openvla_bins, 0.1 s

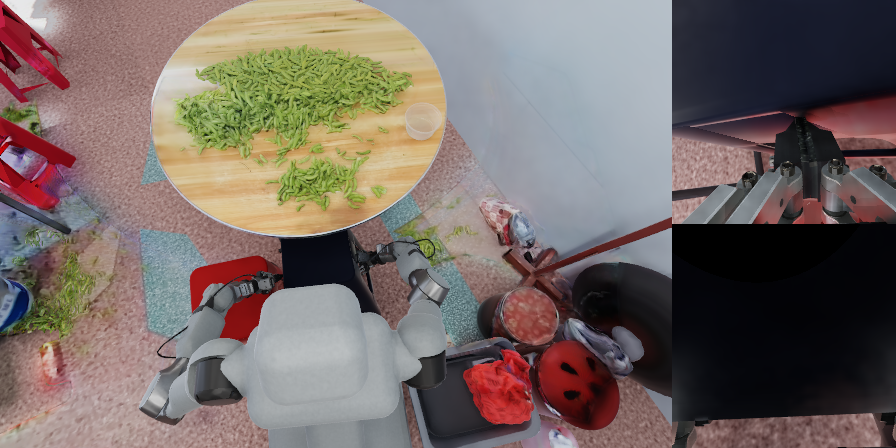R 43 185 1603, -77 29 57, -8 -93 36, 70. L -217 209 1484, 61 -15 78, 27 96 -3, 0. Camera 1935, -1 -36 -93

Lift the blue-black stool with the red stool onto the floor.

128 129 130 128 128 127 177 128 129 130 128 127 129 0
